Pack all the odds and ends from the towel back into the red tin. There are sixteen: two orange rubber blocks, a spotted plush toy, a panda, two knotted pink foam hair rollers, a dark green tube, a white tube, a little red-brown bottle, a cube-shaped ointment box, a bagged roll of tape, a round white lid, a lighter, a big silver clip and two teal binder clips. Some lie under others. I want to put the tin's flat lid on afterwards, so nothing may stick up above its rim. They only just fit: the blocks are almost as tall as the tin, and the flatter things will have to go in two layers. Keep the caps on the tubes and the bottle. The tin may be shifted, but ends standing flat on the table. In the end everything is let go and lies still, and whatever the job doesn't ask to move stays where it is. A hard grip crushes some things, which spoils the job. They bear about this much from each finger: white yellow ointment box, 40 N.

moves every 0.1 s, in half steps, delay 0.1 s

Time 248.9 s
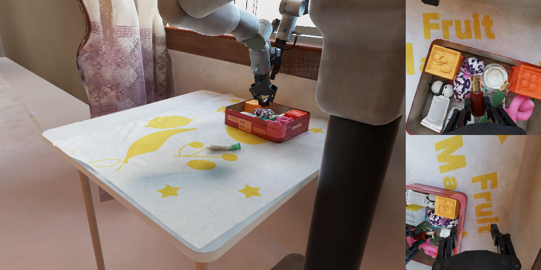C525 R563569531474596491559524577056e645484498 L554582491522589540588500452022e494502404

L527502507501502498490
L522502505501502498490
L518502504
L518502504500502500490
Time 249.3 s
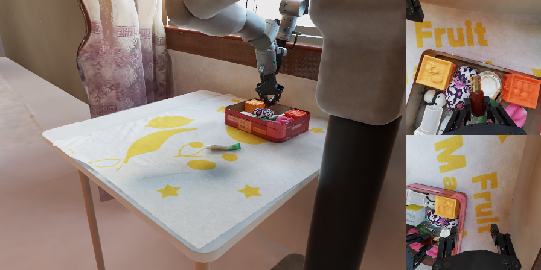C525 R563569531474596491559524577056e645484498 L559582493523589540587499451022e497503406

L516502503
L516500503502502501490
L514500502
L510502501
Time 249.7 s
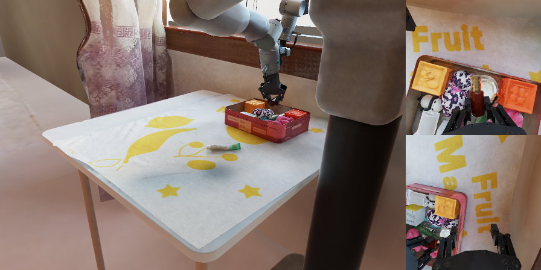C525 R563569531474596491559524577056e645484498 L562582494524588540587500450022e499503408

L506502500
Le501492504
Le499492504
hold
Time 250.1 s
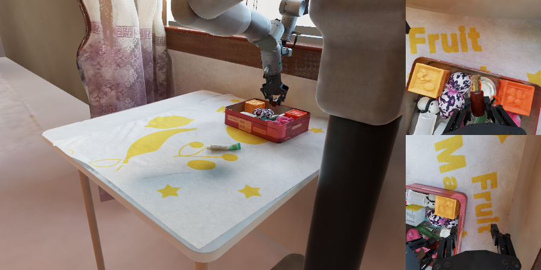C525 R563569531474596491559524577056e645484498 L563582493524588540586500450022e499503408

hold
hold
L501506503500492500490
L501512504500482500490
L506522500499488497490
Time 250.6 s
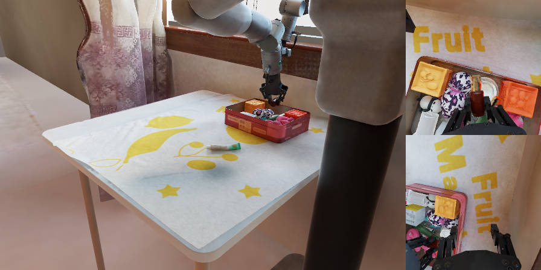C525 R563569531474596491559524577056e645484498 L562583494521588542589501454022e500503408

L507526498
L501520498
L503518499
L504516501
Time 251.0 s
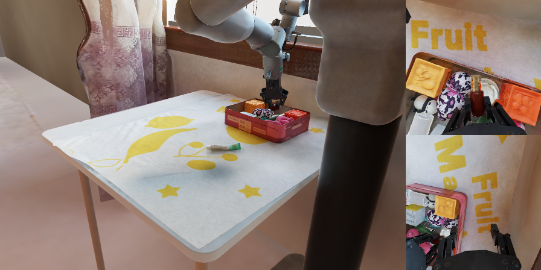C525 R563569531474596491559524577056e645484498 L563586494521588542590500457022e502506408

L504518499
L504512499
L503512497
L503514497
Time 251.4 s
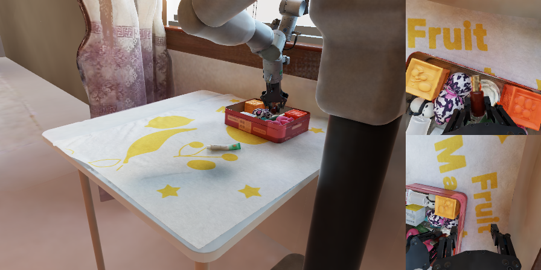C525 R563569531474596491559524577056e645484498 L563589495521588542590500457022e503507408

L501516496e505520491
L501510496500500500514e505518491
L504506495499498497507
hold
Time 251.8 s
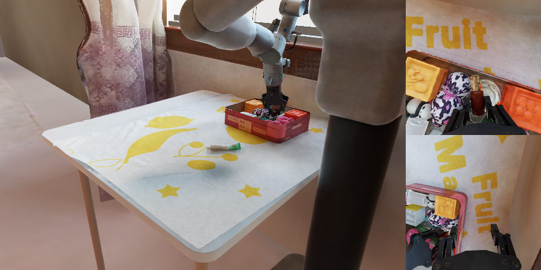C525 R563569531474596491559524577056e645484498 L564591494520588542590500457027e504509407

hold
hold
hold
L501480498
L500456500
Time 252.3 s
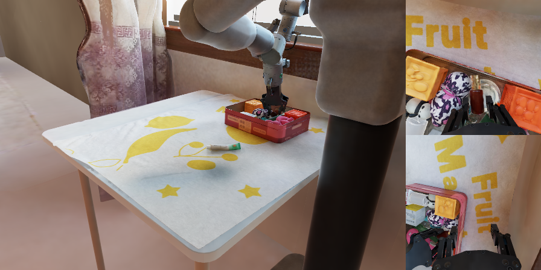C525 R563569531474596491559524577056e645484498 L564591494521588542590499457029e503509407

L480444483497514510506
L459446464494528519506
L445466455494530519500
L444486452494526517500
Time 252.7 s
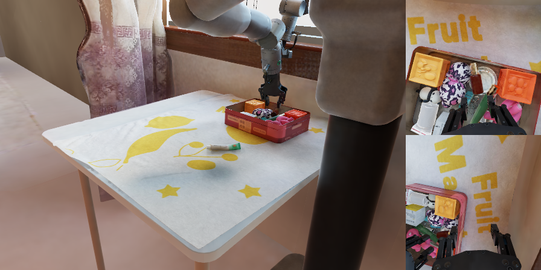C525 R563569531474596491559524577056e645484498 L559582488519591536584504446034e498502407

L449498456495522515500
L453498457495522515500e470438494
L449500452493524515500e471430493
L449498458494522513500
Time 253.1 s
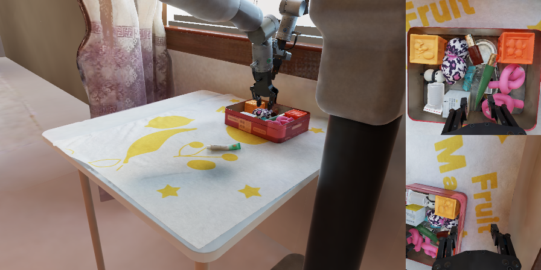C525 R563569531474596491559524577056e645484498 L550581479516594529573509433034e490492405

L447500457494522513500
L446500453493524515500
L451500457494522513500
L453500457492522510500
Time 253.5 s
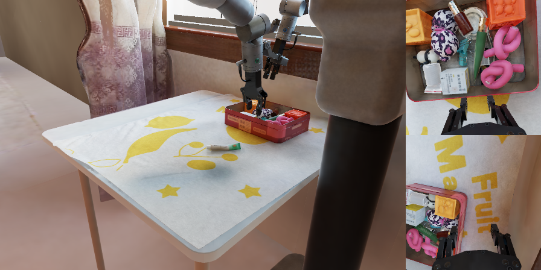C525 R563569531474596491559524577056e645484498 L540581470512597522560511421034e486481402

L447500451492524512500
L449498456494522513500
L452500455492522510500
L447500451491526510500
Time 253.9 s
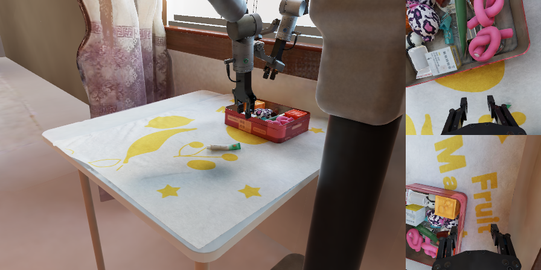C525 R563569531474596491559524577056e645484498 L531581460508598516545510411034e484472400

L449500456491522510500
L449502456491522510500
L452506455491524508500
L453504457491520508500e485492476
